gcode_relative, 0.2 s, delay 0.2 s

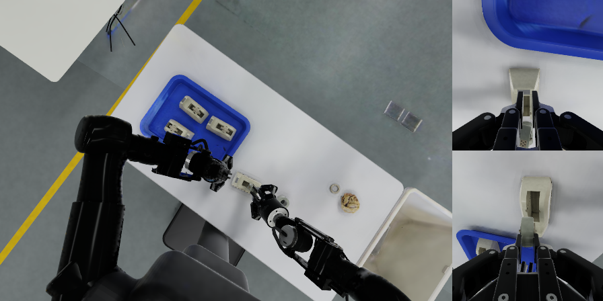R 267 -3 126, 12 45 -89, -98 -9 -18, 18. L 261 109 108, 5 -33 -94, 99 15 0, 12. Camera 306 148 1003, 3 2 -100, 56 -83 0

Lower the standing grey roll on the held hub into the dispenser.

T1 G91 G1 X0.3 Y-0.3 Z-0.9 A-0.1 B-0.1 C0.1 S0.0
T2 G91 G1 X0.0 Y0.0 Z0.0 A0.0 B0.0 C0.0 S11.4
